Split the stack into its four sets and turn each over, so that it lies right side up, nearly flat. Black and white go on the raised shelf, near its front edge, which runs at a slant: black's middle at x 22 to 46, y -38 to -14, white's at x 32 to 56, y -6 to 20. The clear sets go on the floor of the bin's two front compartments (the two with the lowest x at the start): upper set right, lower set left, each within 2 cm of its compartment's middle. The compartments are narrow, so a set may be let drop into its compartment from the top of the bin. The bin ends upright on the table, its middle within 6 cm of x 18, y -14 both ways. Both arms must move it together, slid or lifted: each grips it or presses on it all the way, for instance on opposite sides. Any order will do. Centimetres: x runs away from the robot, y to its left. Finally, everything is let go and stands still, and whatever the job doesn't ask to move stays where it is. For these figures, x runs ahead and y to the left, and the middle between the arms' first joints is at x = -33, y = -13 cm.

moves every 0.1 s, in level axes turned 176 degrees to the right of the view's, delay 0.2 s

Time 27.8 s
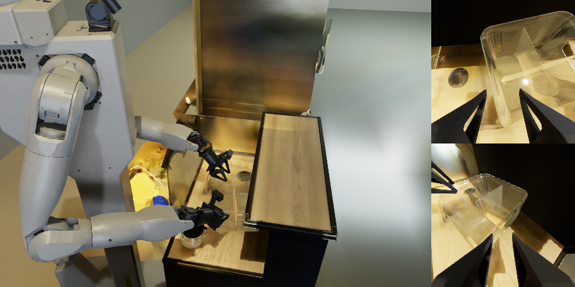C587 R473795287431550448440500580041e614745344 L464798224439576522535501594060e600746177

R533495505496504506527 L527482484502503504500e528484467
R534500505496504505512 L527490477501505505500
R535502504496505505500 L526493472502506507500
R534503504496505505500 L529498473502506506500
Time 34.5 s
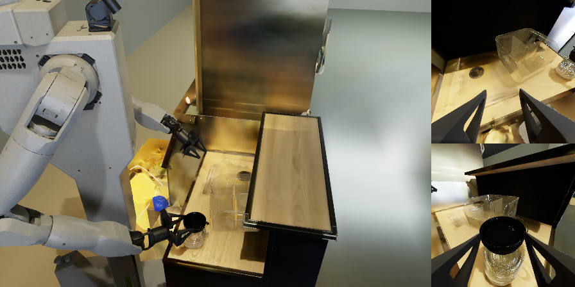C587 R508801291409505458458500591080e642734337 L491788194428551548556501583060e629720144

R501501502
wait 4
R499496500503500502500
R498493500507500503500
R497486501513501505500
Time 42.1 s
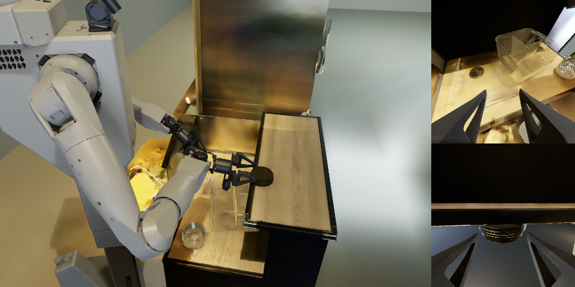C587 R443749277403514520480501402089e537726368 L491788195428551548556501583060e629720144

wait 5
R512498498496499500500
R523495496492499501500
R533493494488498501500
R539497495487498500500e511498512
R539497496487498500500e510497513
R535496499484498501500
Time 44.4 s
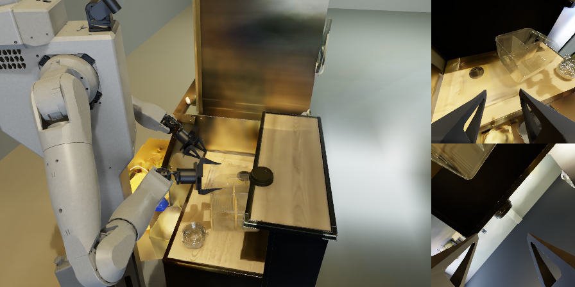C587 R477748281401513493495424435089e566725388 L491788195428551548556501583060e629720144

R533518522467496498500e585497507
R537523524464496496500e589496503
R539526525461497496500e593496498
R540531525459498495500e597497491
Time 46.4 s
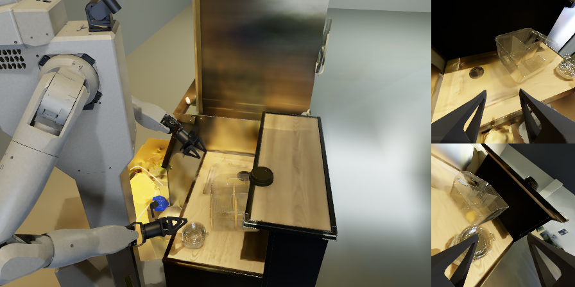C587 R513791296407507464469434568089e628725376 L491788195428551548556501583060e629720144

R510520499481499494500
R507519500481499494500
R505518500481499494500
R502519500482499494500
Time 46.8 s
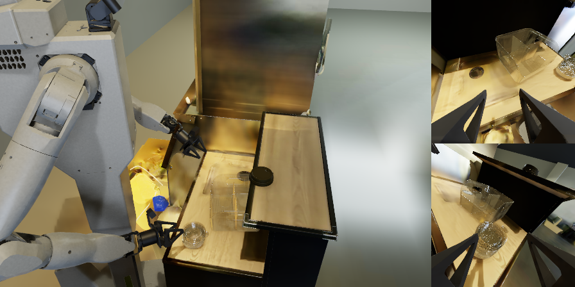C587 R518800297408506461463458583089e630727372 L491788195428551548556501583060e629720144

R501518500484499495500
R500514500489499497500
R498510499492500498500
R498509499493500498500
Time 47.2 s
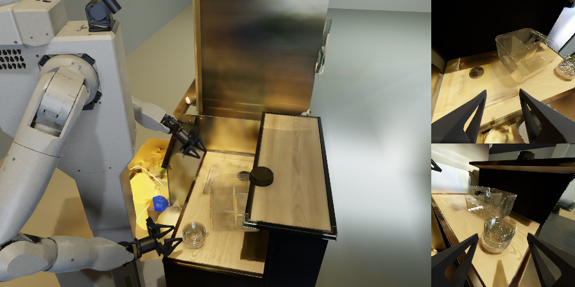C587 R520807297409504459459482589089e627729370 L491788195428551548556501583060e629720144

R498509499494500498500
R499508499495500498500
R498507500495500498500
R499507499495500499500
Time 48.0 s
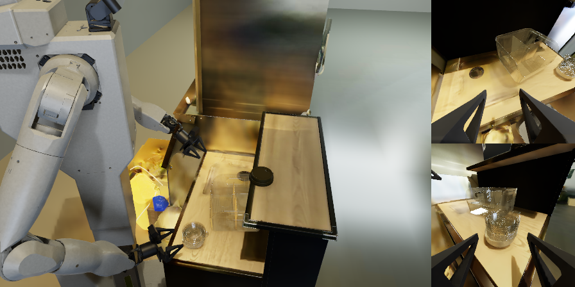C587 R520814297409503458458499591089e623732368 L491788195428551548556501583060e629720144

hold
R502501499
hold
hold
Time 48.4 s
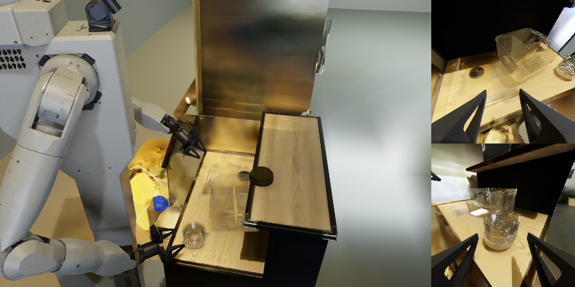C587 R518814297409502458458499591089e623733367 L491788195428551548556501583060e629720144

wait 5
R491501496
R484503492
R481503491
R483499494
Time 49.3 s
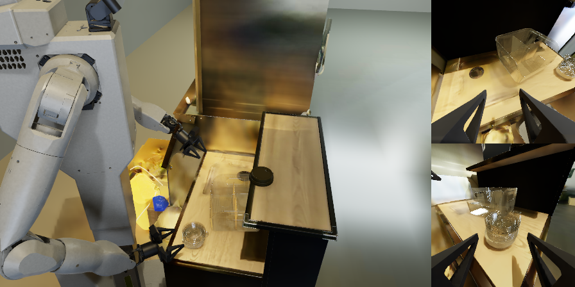C587 R519815296410503458458500591089e623733366 L491788195428551548556501583060e629720144

R487499496
R489501497e499504492
R489501496e500505490
R491500496
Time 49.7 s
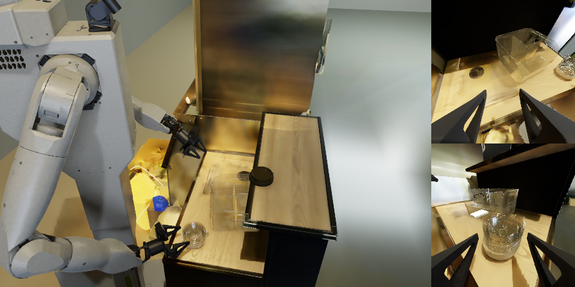C587 R513815293410501457457500590089e620736364 L491788195428551548556501583060e629720144

R493500495
R493501496
R491501496
R491500497
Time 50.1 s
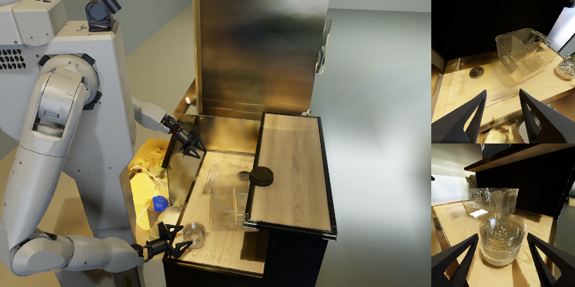C587 R511815292409502458458500591089e620737361 L491788195428551548556501583060e629720144

R494499498
R498500499
hold
hold
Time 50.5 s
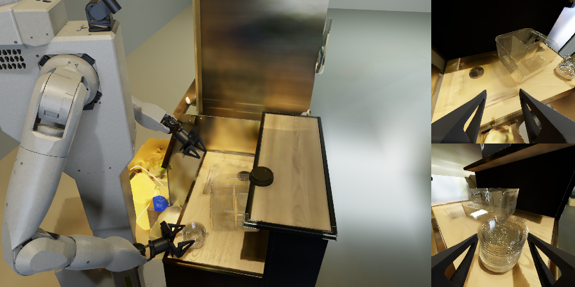C587 R509815292409501458458500591089e619738361 L491788195428551548556501583060e629720144

R499501500500500500495
R499500500500500500495
R499500500500500500494
R498499500500500500494
R499499500500500500494
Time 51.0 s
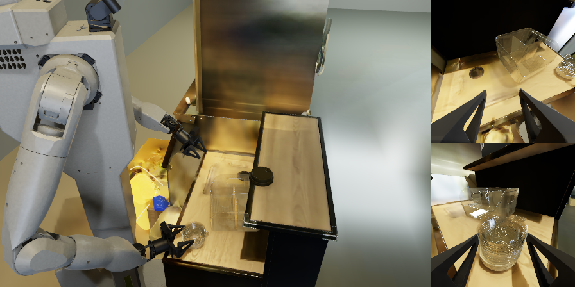C587 R509815292409502458458500591084e619738361 L491788195428551548556501583060e629720144

R499499500500500500494
R500500500500500500494
R500500500500500500494
hold
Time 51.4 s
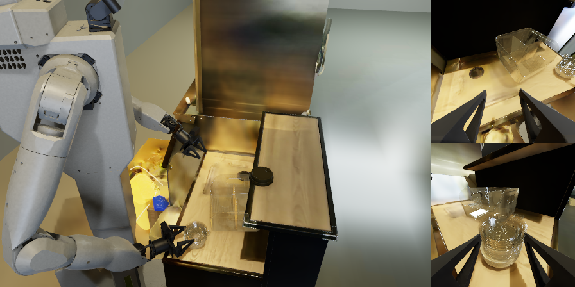C587 R509815292409502458458500591075e619738361 L491788195428551548556501583060e629720144

hold
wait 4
R500497500
R500494500
R500486500
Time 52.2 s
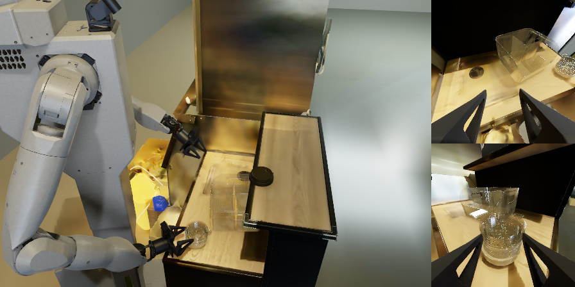C587 R508815292409502458458500591071e619738361 L491788195428551548556501583060e629720144

R500480501
R503486502
R503496503e507497501
R502501503e505499497
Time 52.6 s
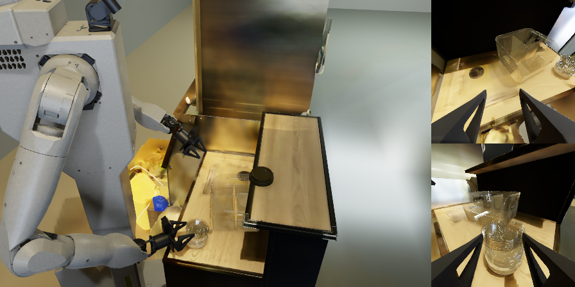C587 R508809290410501457457500590071e620737363 L491788195428551548556501583060e629720144

R501501502
R502501499
R503501498
R502501499
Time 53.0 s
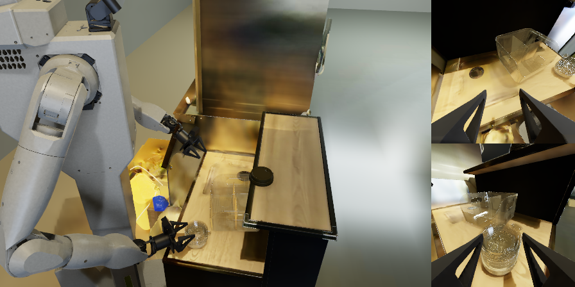C587 R507809292409501458458500591071e621736363 L491788195428551548556501583060e629720144

hold
hold
hold
hold
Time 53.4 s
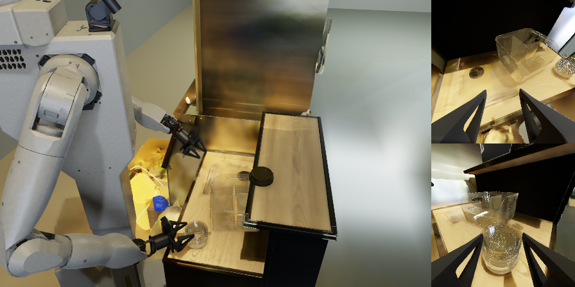C587 R508809292409501458458500591071e622736363 L491788195428551548556501583060e629720144

R500507500500500500519
R499513499500500500519
R498510499500500500512
R495506497
R492504497
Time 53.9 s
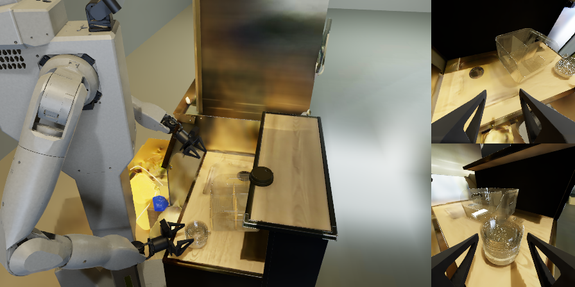C587 R509813292409504458458500591088e622737361 L491788195428551548556501583060e629720144

R492506498
R492503498e498505489
R492501496e500505489
R492500496
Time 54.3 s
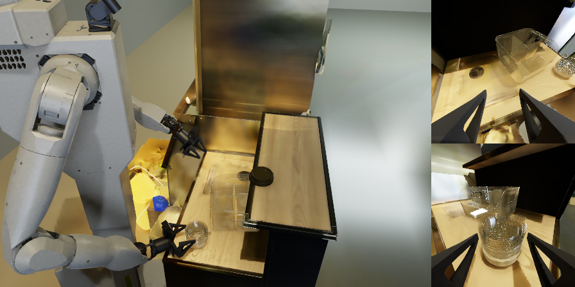C587 R508816291410503457457500590089e620738359 L491788195428551548556501583060e629720144

R492501496
R493501498
R493499499
R496498499
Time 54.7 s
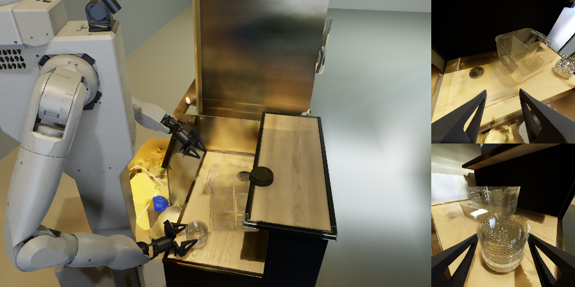C587 R505816290409503458458500591089e620740356 L491788195428551548556501583060e629720144

R498498500
R498499500
R498499500
hold
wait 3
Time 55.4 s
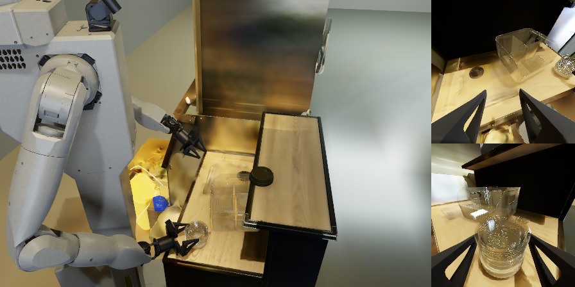C587 R504816289409502458458500591089e619740356 L491788195428551548556501583060e629720144

hold
R500500500500500500495
R500500500500500500495
R500500500500500500494
R500500500500500500507
hold
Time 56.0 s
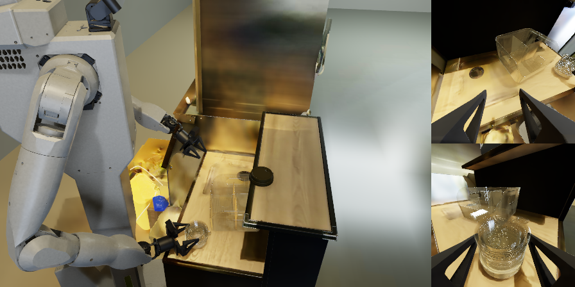C587 R504816289409502458458500591088e619740356 L491788195428551548556501583060e629720144

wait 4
R500496500
R500493500
R501485501
R501480501
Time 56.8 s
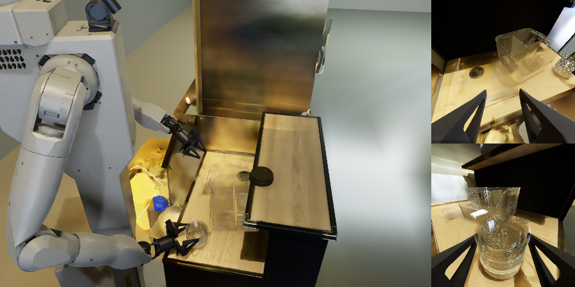C587 R504815289409502458458500591088e619740356 L491788195428551548556501583060e629720144

R503487502
R502496503
R501500502
R501500502e504500497
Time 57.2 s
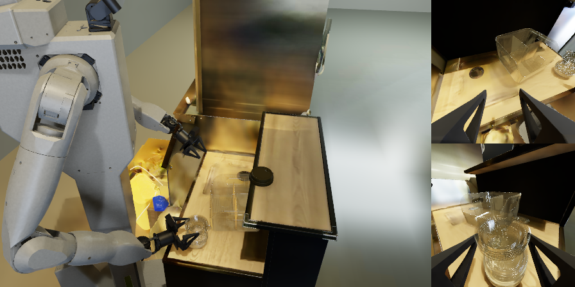C587 R504809288410501457457501590088e621738358 L491788195428551548556501583060e629720144

R501501502
hold
R500499497
R500499497
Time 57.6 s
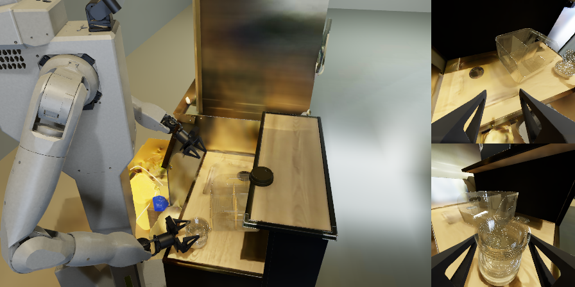C587 R503810290409502458458500591088e621738358 L491788195428551548556501583060e629720144

hold
hold
hold
hold
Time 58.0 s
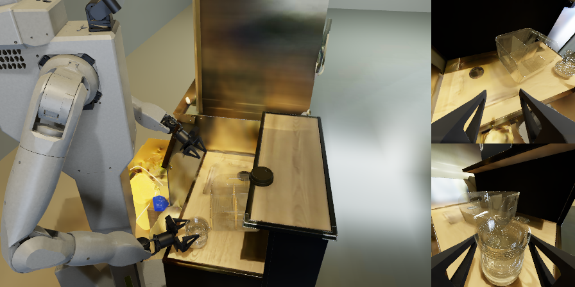C587 R504810289409502458458500591088e621738358 L491788195428551548556501583060e629720144

hold
R500496501504501502500
R499492501508501503500
R499486503513501505500
R499482503517501506500
R499480505519502506500
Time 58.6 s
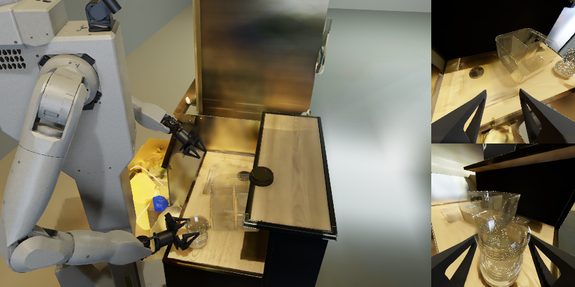C587 R503808289409502458458491590088e623738358 L491788195428551548556501583060e629720144

R500480505519501506500
R500480505518501506500
R499481506519501507500
R498481506519501506500
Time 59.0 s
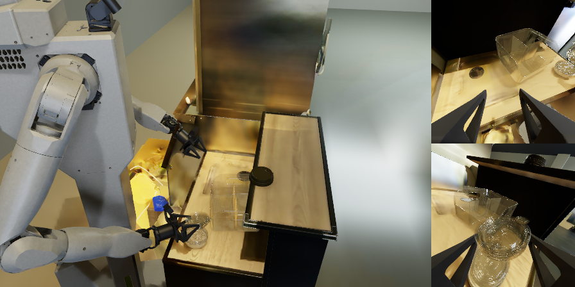C587 R503799289408505461461464585088e626735360 L491788195428551548556501583060e629720144

R498480505519501506500
R498480505519501506500
R497481505519500506500
R495484504519500506500
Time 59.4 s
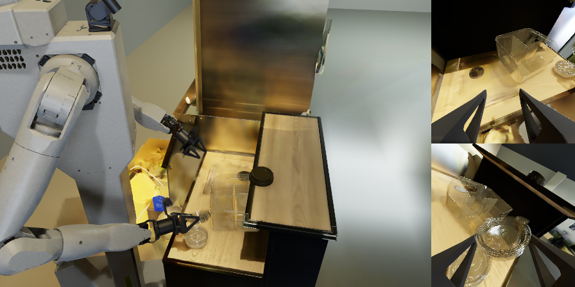C587 R502792290407507463467439572088e628733363 L491788195428551548556501583060e629720144

R493485504519501506500e501497505
R492487503519501506500e499499503
R491487502519501506500
R490489501519501505500
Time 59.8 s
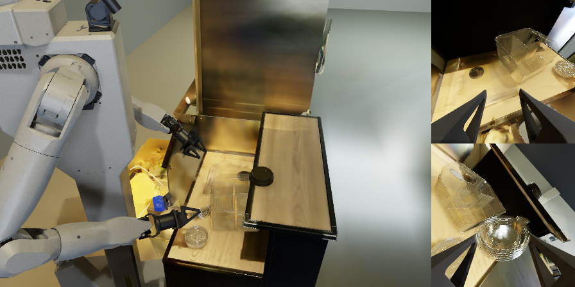C587 R500785291406509467474419552088e628731366 L491788195428551548556501583060e629720144

R489490501519500505500
R487488501519500506500
R486488502520500506500
R486488502520500505500
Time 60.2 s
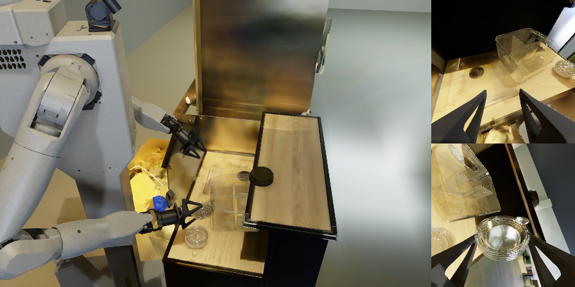C587 R497782291405511471480406528088e626731368 L491788195428551548556501583060e629720144

R486488501520500505500
R486487502519500505500
R486487502519500505500
R487487501520500505500
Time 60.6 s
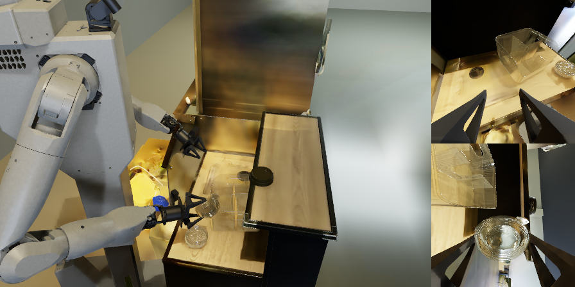C587 R492778291404513474486401500088e621732371 L491788195428551548556501583060e629720144

R486488501520500505500
R486488499519499505500
R486489499520499505500
R488490495520500505500e490506496
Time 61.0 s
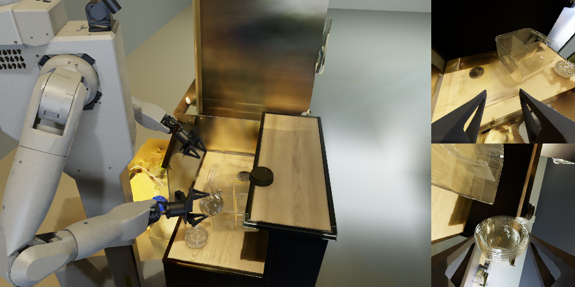C587 R488775290404515478491404472088e614732375 L491788195428551548556501583060e629720144

R489492492520500505500e496509488
R492496486518501504500
R495501480518500502500
R493501479519500503500
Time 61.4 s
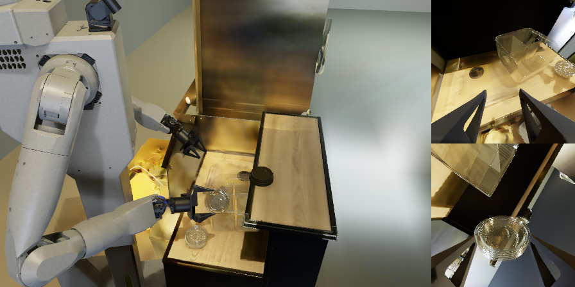C587 R484772289402514484497417445088e609734374 L491788195428551548556501583060e629720144

R491500481520500503500e492513479
R491501482519500503500e491512480
R494503479519500502500
R493504479520500502500
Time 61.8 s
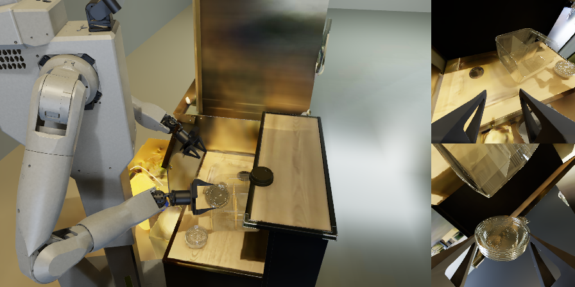C587 R483772281402515488499435424088e605738368 L491788195428551548556501583060e629720144

R492503480520501502500e384486537
R488502481523500503500e319464544
R482504487529502505500e284448531
R481512487535503506500e273442511
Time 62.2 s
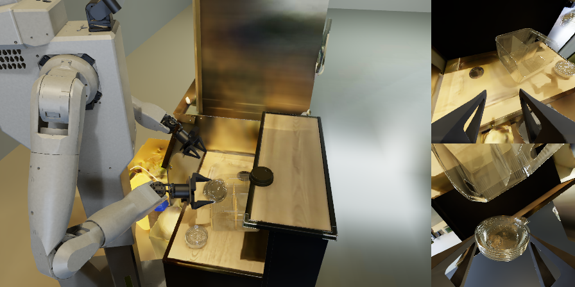C587 R484775271402518490500449414088e597741365 L491788195428551548556501583060e629720144

R482520488540504506500e280442497
R483525494542505506500e293442491
R480529502544506507500e306444485
R476529509544506508500e320446481
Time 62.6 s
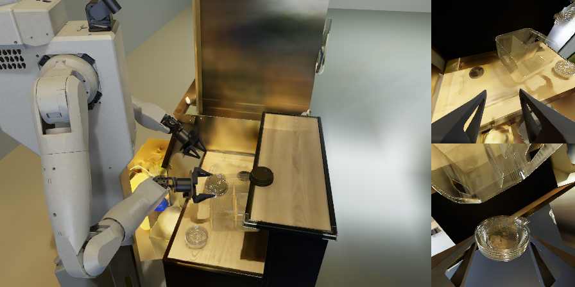C587 R483774263402518490501454411088e579740367 L491788195428551548556501583060e629720144

R474529515544507509500e336448479
R474527518543507510500e352451477
R473525521541507511500e368455476
R471523524539507511500e383459476
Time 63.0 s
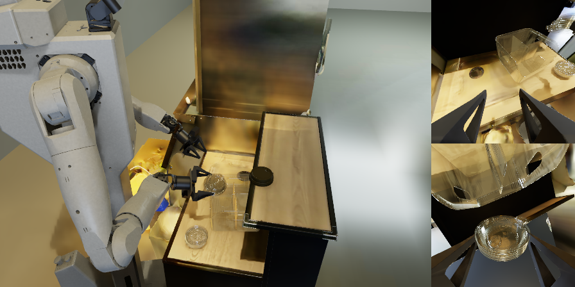C587 R483778258403521492500463407088e563738365 L491788195428551548556501583060e629720144

R470519524536506512500e399463476
R470515523532506512500e415468477
R471509521527505511500e432472481
R474504518521504510500e448478485
